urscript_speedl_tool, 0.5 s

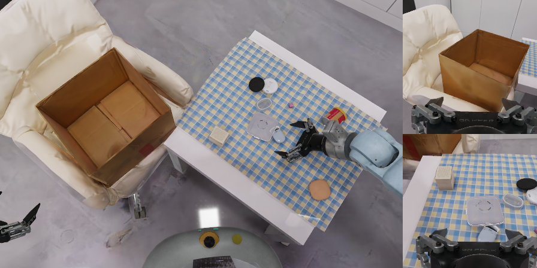R 255 996 280, -53 79 32, 53 2 85, 104. L -446 819 79, 24 59 77, 96 -2 -28, 104. Camera 1075, 0 96 28, 100 0 0

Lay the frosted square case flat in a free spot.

speedl(in_tool([0.052, 0.036, 0.056, 0.03, -0.19, -0.14]), a=5) # right
rq_move(0) # right
speedl(in_tool([0.000, 0.000, 0.000, 0.00, 0.00, 0.00]), a=5) # left
rq_move(0) # left
